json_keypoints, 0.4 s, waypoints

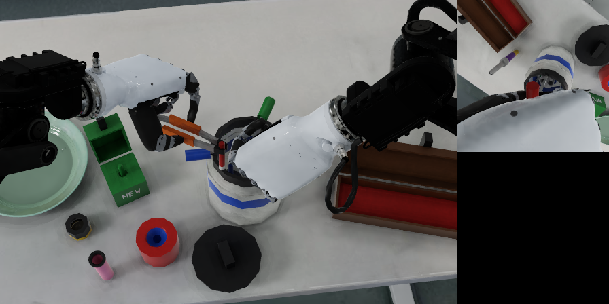R 417 -36 232, 39 -13 -91, -51 80 -33, 13, tips -26 120 184, -32 160 205, -38 125 157, -59 130 148, -79 136 140. L 459 88 243, -28 -45 -85, 85 -53 0, 23, tips 10 116 196, 12 174 203, 23 127 151, 45 133 145, 66 138 140. Camera 82 64 888, 47 -4 -88, -8 -100 0
{"right": {"points": [369.8, -21.4, 341.6, 425.1, -49.5, 237.6, 408.4, -23.4, 226.8], "thumb": [-26.0, 120.4, 183.7], "index": [-32.4, 160.2, 204.6], "middle": [-38.3, 124.9, 157.1], "ring": [-58.6, 130.4, 148.4], "little": [-79.0, 136.5, 140.3]}, "left": {"points": [493.0, 141.7, 345.5, 477.5, 76.8, 243.5, 441.4, 99.4, 243.5], "thumb": [9.6, 116.2, 196.1], "index": [12.0, 174.0, 202.7], "middle": [22.9, 127.1, 150.6], "ring": [44.5, 132.9, 145.4], "little": [65.9, 137.7, 140.3]}}

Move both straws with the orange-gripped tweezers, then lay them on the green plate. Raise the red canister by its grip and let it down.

{"right": {"points": [369.7, -21.5, 341.4, 421.6, -44.6, 235.3, 411.4, -28.7, 228.7], "thumb": [-26.0, 120.2, 183.8], "index": [-32.4, 160.3, 204.7]}, "left": {"points": [449.9, 241.2, 248.1, 429.3, 179.6, 146.5, 408.9, 191.0, 146.4], "thumb": [9.6, 115.9, 196.2], "index": [12.0, 174.1, 202.7]}}
